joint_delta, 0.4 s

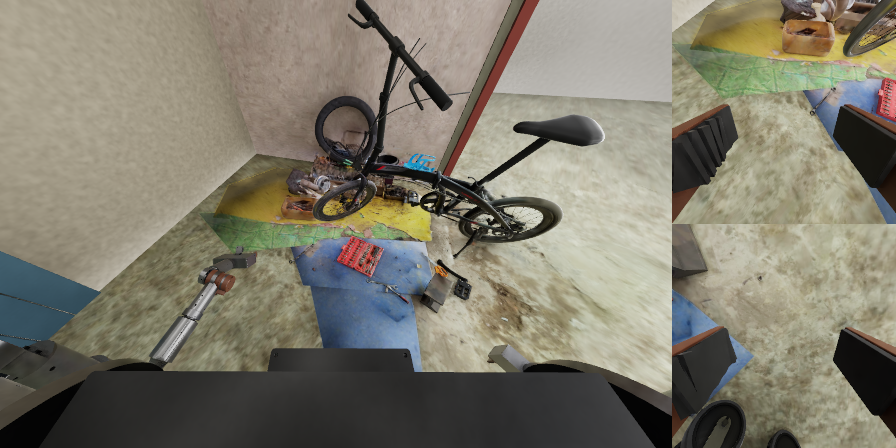R joints -141 97 141 -122 32 74 19, 208 -574 285, 9 -12 -99, -79 -61 0, 72. L joints -80 -91 92 -100 14 44 -21, 651 454 350, 73 0 -68, 1 -100 2, 72. Torso joints 194. Base. Camera 154 0 1133, 66 2 -75, 0 -100 -2

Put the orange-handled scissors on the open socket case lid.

B519494518
